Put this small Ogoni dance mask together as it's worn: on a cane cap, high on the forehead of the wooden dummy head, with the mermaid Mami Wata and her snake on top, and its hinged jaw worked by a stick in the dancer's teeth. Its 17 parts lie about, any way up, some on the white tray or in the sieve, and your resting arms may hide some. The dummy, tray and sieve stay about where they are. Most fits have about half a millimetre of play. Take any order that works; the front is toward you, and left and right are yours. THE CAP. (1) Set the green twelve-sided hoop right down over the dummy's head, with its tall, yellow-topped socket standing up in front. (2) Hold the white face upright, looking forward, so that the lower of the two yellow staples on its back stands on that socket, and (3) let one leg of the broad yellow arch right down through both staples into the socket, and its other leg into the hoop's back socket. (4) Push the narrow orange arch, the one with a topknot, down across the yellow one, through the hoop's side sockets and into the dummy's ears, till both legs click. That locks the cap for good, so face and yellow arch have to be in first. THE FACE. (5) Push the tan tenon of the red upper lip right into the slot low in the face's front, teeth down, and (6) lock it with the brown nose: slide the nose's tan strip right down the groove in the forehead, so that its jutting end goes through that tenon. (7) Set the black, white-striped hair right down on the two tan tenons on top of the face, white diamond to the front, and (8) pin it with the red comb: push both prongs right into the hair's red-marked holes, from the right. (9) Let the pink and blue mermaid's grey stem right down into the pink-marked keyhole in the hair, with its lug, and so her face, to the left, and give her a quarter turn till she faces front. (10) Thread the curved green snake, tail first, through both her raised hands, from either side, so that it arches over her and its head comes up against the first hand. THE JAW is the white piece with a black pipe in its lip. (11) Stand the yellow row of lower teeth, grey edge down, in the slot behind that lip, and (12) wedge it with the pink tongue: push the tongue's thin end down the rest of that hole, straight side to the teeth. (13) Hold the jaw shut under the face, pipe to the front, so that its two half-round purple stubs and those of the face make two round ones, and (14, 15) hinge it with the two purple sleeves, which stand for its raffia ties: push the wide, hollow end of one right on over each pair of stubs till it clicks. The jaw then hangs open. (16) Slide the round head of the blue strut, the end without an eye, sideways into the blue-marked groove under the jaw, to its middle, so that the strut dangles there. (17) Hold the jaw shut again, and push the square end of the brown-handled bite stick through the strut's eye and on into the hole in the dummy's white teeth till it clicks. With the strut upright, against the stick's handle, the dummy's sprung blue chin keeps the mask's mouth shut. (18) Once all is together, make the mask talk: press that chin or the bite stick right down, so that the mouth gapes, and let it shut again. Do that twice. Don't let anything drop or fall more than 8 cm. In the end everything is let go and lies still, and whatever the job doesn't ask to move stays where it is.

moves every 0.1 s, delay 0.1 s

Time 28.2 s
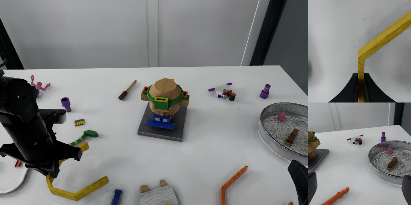C540 R564576295495526596599515501100 L444609314503600506600497497006

L496509500501475501495
L496507502501483501495
L497508502500491501495
L497508502500497501495
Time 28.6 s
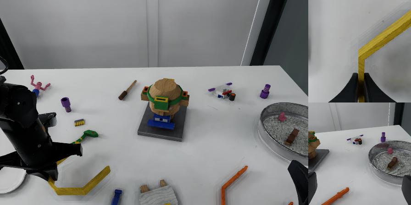C540 R564576295495526596599515501100 L444611314502600506598497518006

L498509502
L498509502
L498509502
L498509502
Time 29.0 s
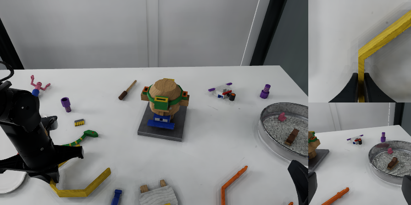C540 R564576295495526596599515501100 L443614315501600506598498519006

L498507502
L498504502
L499501501
hold
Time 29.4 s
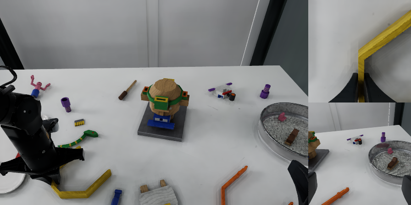C540 R564576295495526596599515501100 L443616315501600506598497519006

L498501500
L498501501
hold
L499500500500500500517
L499500499500500500517
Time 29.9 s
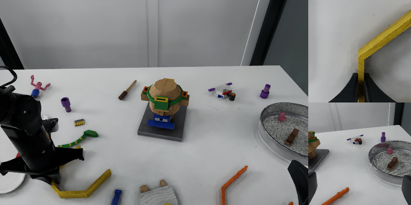C540 R564576295495526596599515501100 L443616315501600507598498519010

L499500499500500500511
L500500501
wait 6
L500490500
L500481500
L503470499501497500500
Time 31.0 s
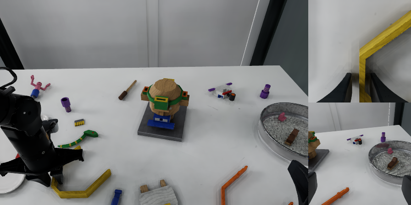C540 R564576295495526596599515501100 L443615315501600507598497519021

L505464498502494500500
L518468494501493500500
L530475490500493500500
L534481489499494500500
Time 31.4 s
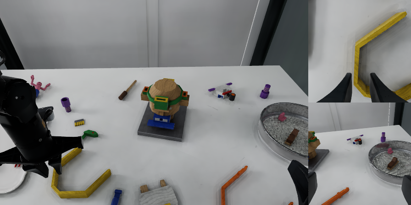C540 R564576295495526596599515501100 L448605315501600509597497526021

L537485488499497501500
L539488488
L539490489500500502500
L540493488500501502540
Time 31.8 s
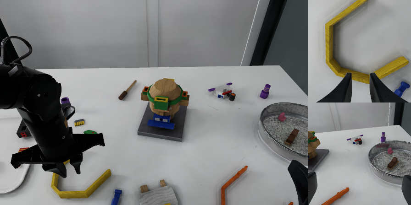C540 R564576295495526596599515501100 L461601312500600510596497528021

L540495488501501503540
L539495488501502503540
L539496487503502503537
L540496486504502503524
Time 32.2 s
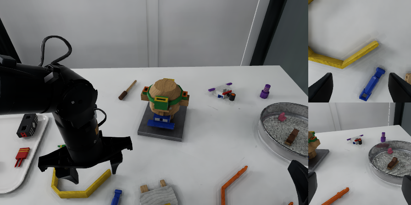C540 R564576295495526596599515501100 L474600309498599512597499526084

L538497486504502503508
L538499486505501503500
L538500485506501502500
L536501485506501502500
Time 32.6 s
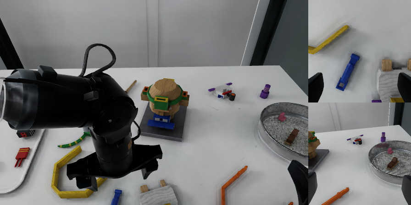C540 R564576295495526596599515501100 L488600305496598519597499523092

L533503485506500502500
L528504487506499502500
L523504488505499502500
L518503490504499502500
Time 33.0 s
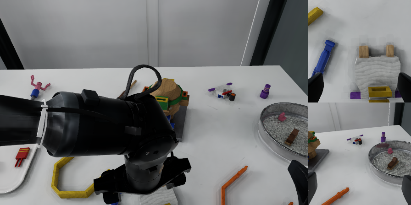C540 R564576295495526596599515501100 L498602301496597524597499522092

L513502492503500502500
L510502494503499502500
L508502495503498501500
L507502495503498501500
